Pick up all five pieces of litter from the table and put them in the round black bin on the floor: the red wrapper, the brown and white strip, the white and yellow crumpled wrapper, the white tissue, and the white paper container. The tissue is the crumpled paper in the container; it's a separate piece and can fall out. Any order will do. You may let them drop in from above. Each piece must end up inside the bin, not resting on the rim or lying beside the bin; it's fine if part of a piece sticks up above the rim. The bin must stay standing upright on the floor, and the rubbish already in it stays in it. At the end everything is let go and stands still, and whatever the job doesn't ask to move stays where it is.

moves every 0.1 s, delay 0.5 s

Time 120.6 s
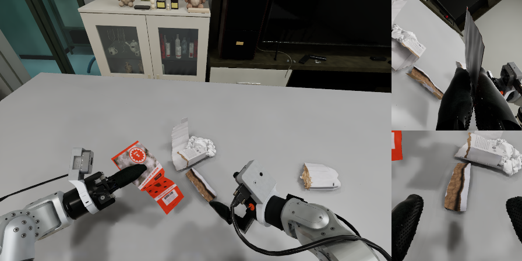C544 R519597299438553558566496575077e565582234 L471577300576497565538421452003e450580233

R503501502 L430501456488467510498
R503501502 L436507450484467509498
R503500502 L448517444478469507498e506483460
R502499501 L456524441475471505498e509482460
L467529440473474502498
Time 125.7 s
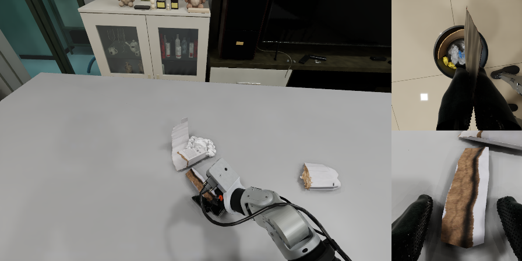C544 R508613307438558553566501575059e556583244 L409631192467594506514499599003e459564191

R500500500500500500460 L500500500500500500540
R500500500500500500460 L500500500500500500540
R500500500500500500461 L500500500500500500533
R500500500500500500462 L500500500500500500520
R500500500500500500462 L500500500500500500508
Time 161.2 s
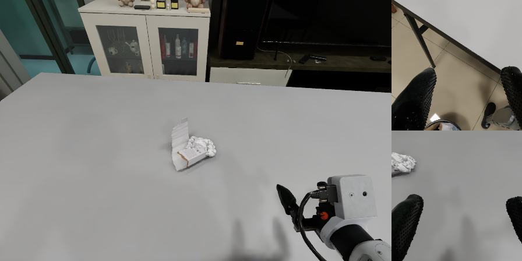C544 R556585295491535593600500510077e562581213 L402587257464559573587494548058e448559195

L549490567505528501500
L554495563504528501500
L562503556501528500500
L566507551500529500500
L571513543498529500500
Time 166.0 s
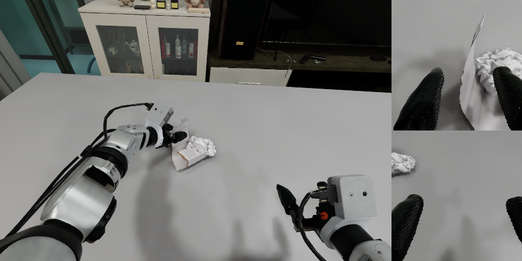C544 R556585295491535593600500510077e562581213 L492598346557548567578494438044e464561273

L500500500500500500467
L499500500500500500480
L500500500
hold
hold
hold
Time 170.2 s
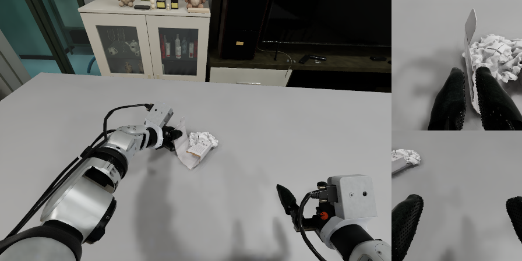C544 R556585295491535593600500510077e562581213 L492598346556548567578494438011e464562273

L500500500500500500489
hold
hold
hold
hold
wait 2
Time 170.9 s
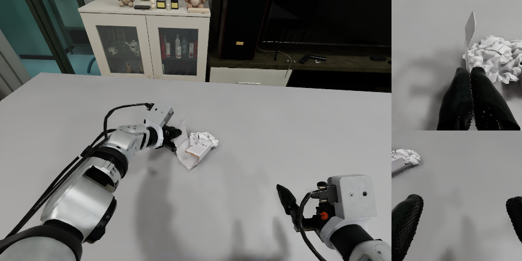C544 R556585295491535593600500510077e562581213 L492598346557548567578494438002e463563271

hold
L500491500505500496499
L500483500510500492499
L494468497517498486499
L487455495522496482499
L465458483519491487499
L448467474513486493499
L437475467507483497499
L438476467506483497499
L434478466506483498499
L432479466506482498499
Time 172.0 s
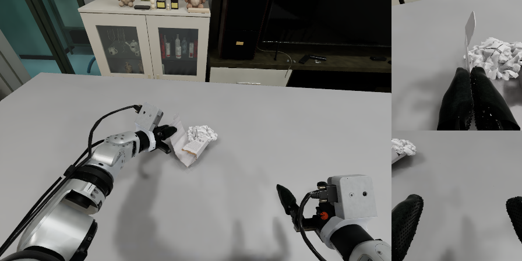C544 R556585295491535593600500510077e562581213 L485590343558526577581495441002e454568262

L431480464505481499499
L431481462505480499499
L433483456505479500499
L434485452505478500499
L438487447504477501499
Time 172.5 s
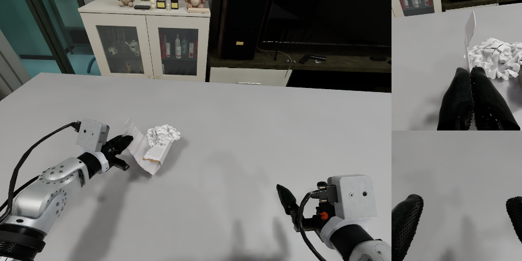C544 R556585295491535593600500510077e562581213 L455586326535522591593497464002e441571239

L441489443504477501499
L447492438503476501499
L451494435502476501499
L458498431500476501499
L461501428499476502499
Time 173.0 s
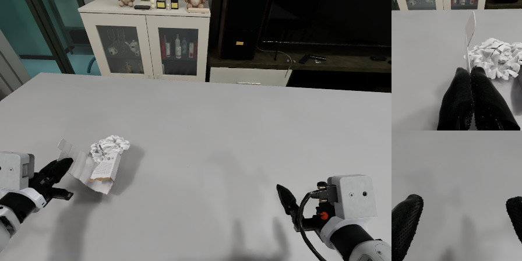C544 R556585295491535593600500510077e562581213 L428585305506520598600496495002e439568218

L464503426498476502499
L466504425497476502499
L466506422496476501499
L466508419496476501499
L468509417495476500499
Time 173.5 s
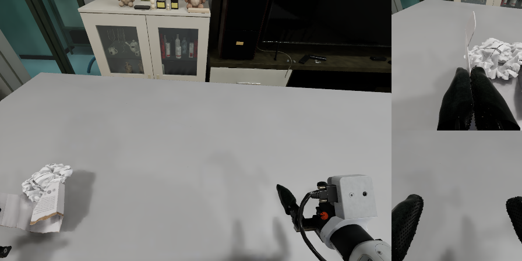C544 R556585295491535593600500510077e562581213 L409588276471521593595494531002e448565199

L471510414494475500499
L478513412493476499499
L485516410493476499499
L496519410492477498499
L505521410492478498499
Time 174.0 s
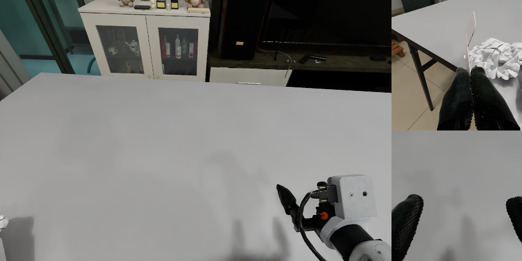C544 R556585295491535593600500510077e562581213 L397593246442525577579493561002e460563191

L517523415492481497499
L525525418491483497499
L535526425491486496499
L541526429491488496499
L541521438491491496499
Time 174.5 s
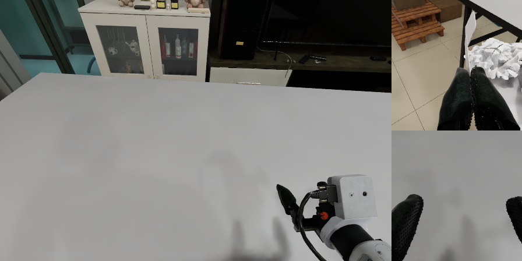C544 R556585295491535593600500510077e562581213 L394605214422534553554492584002e468565190

L538517445491492496499
L529508455492494498499
L520501461493494499499
L512494467493495500499
L508492471494496500499
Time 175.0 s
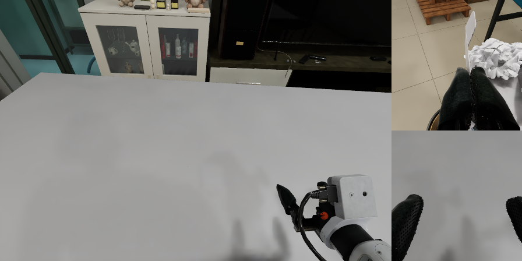C544 R556585295491535593600500510077e562581213 L409621191418543538538492592002e471570193

L503490477495497501499
L501490479495497502499
L501490480495497502499
L501493484496498501499
L501496490
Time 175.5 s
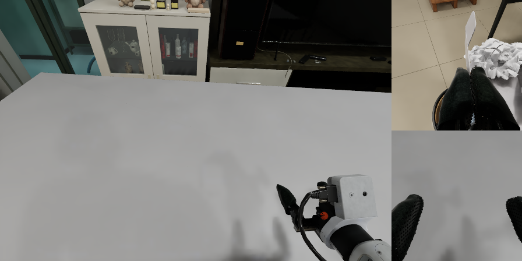C544 R556585295491535593600500510077e562581213 L417626184419547534535493593002e467574198

L500498494
L500499497
hold
hold
hold
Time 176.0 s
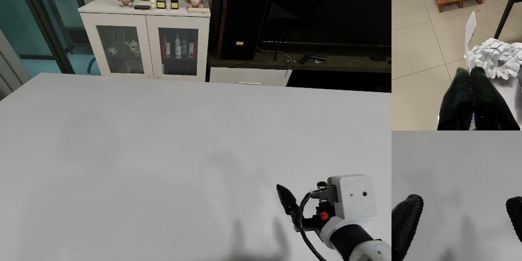C544 R556585295491535593600500510077e562581213 L417624179417548530533498594002e467573197

hold
L500500500500500500540
L500500500500500500540
L500500500500500500536
L500501500500500500516
L500500500500500500505
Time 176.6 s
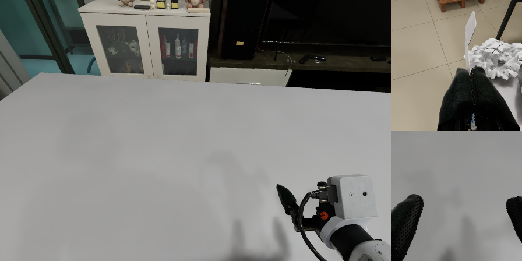C544 R556585295491535593600500510077e562581213 L417623179417548529533498595002e467573197

hold
hold
hold
L497499501500504496500
L498496503498501494500
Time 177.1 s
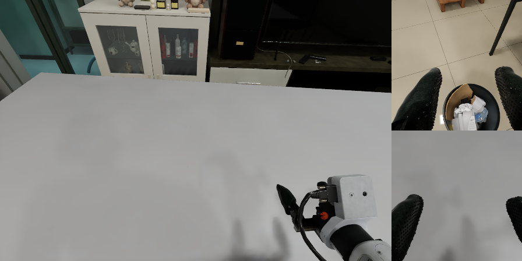C544 R556585295491535593600500510077e562581213 L417624179417548529533498595047e466573196

L498493507495502488500
L497486514491502479500e546446460
L491481536491508470500
L492491546493509468500
L498495532494506472500
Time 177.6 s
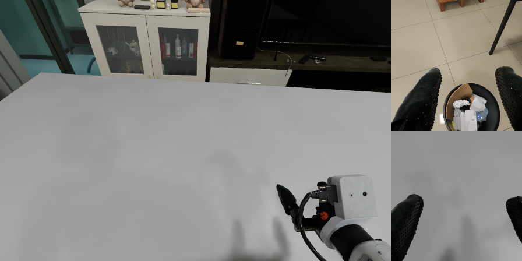C544 R556585295491535593600500510077e562581213 L416623178419550531535498594048e468569194

L499494517496502482500
L499495509497500488500
L499497504499499495500
L497496502
L497496500
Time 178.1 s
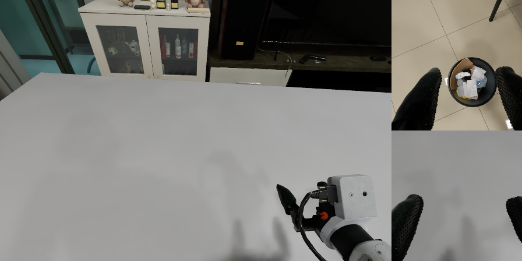C544 R556585295491535593600500510077e562581213 L413615183444579524541501591048e473551183

L496496500
L496496500
L496496499
L497497500
L498498500
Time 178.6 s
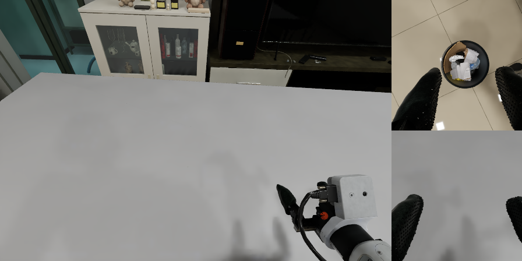C544 R556585295491535593600500510077e562581213 L414614186454586522542499591048e469546182

hold
hold
hold
hold
hold
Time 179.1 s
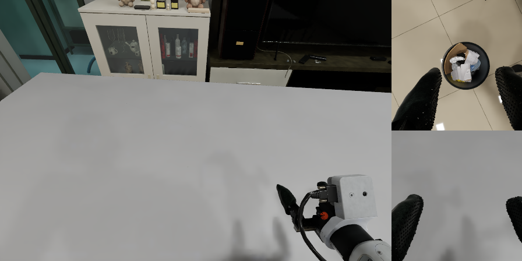C544 R556585295491535593600500510077e562581213 L413613185453585522542499591048e469546182

hold
hold
hold
hold
hold
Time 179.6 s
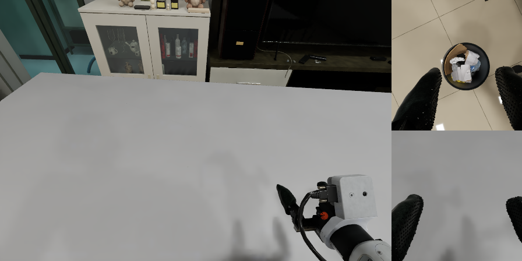C544 R556585295491535593600500510077e562581213 L413613186453585522542499591048e469546182

hold
hold
hold
hold
hold
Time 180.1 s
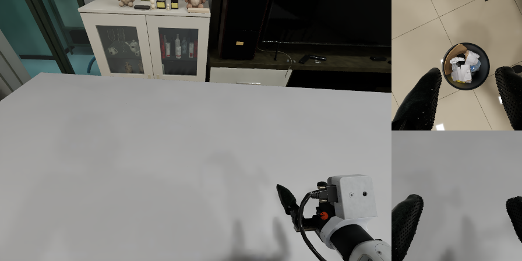C544 R556585295491535593600500510077e562581213 L413613186453585522542499591048e469546182

done
